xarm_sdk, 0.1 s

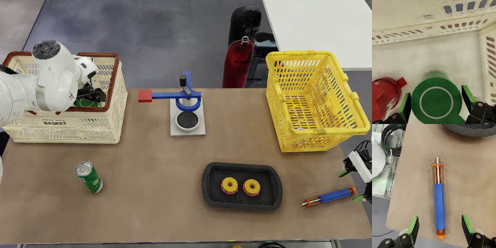R 297 -518 73, -8 34 -94, 97 24 1, 77. L 632 331 66, 26 0 -97, -2 -100 0, 88. Camera -10 -4 864, 57 -2 -82, -2 -100 2
right.set_servo_cartesian([297.2, -517.5, 72.6, 179.6, -20.2, 104.2])
right.set_gripper_position(742)
left.set_servo_cartesian([631.6, 331.3, 66.4, -179.8, -15.1, -1.3])
left.set_gripper_position(850)

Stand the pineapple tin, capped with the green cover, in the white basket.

right.set_gripper_position(850)
left.set_servo_cartesian([630.6, 332.3, 80.8, -180.1, -14.8, -1.0])
